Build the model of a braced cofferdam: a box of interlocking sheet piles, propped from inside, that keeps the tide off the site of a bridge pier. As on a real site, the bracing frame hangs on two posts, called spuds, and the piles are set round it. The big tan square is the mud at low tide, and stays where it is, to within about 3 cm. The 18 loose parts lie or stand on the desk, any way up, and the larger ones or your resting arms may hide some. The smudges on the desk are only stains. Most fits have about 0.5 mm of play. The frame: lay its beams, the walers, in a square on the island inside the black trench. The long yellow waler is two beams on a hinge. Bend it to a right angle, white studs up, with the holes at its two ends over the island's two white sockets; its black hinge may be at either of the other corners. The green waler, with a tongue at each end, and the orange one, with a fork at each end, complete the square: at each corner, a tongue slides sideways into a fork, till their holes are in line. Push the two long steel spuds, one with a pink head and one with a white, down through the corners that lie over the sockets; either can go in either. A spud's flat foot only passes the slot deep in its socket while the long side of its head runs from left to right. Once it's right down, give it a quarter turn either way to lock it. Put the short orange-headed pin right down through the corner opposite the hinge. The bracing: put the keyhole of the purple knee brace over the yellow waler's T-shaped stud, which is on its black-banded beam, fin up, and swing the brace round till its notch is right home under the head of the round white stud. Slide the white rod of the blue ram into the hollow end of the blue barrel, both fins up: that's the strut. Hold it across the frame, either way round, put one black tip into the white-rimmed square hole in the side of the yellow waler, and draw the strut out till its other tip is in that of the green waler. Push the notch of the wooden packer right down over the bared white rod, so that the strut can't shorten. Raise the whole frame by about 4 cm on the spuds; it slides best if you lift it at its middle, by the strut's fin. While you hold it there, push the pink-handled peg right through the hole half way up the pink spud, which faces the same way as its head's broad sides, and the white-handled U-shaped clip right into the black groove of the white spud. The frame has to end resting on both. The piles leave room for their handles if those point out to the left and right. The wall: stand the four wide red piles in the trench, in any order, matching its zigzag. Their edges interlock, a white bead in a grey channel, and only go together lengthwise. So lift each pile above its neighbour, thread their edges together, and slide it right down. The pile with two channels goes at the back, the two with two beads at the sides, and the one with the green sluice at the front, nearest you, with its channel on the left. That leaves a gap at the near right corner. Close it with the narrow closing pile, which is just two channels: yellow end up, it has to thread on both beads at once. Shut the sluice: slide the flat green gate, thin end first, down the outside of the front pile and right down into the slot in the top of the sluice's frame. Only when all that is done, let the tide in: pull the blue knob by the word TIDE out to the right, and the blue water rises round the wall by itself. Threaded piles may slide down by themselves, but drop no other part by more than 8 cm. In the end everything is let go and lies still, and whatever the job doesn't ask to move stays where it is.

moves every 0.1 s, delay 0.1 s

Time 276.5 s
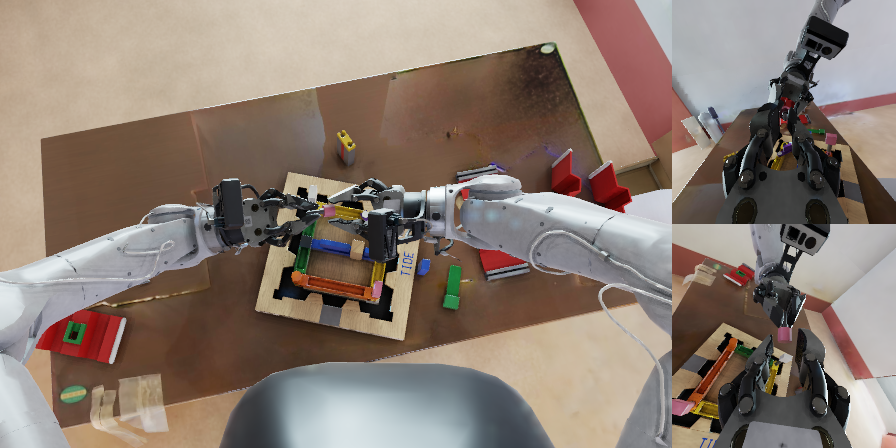C574 R497687309402521508497452588031e590615263 L494684308596474511515514402006e398644258

R500500500501500500468
R500500499500500500480
R500500499500500500483
R500500499500500500483
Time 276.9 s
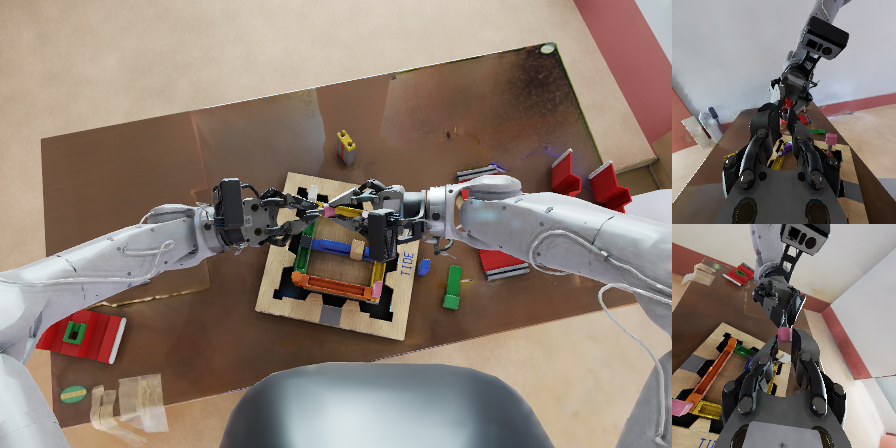C574 R497687309402520508497452587017e590615263 L494684308596474511515514402006e398644258

R500500499500500500483
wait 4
L500500500499500500516
L500500500499500500516
L500500500500499500512
hold
hold
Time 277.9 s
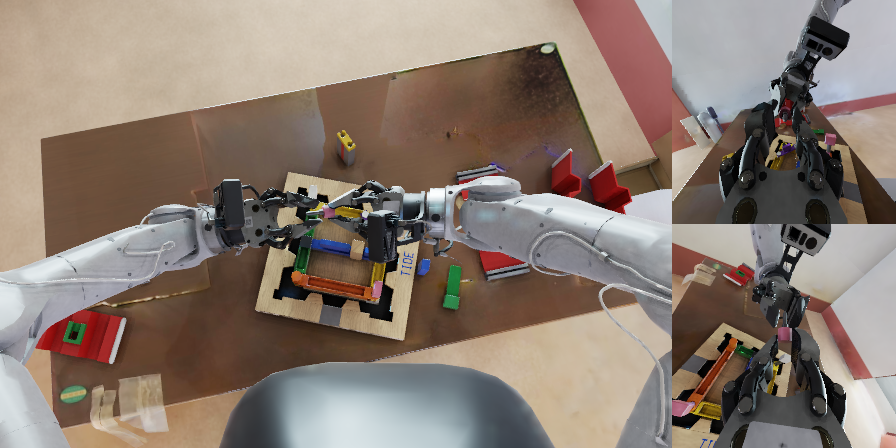C574 R497688309402520508497452588017e590615263 L495684308596474511515514402020e398644258

hold
hold
L487503499
L475507498
L473512499494498501500
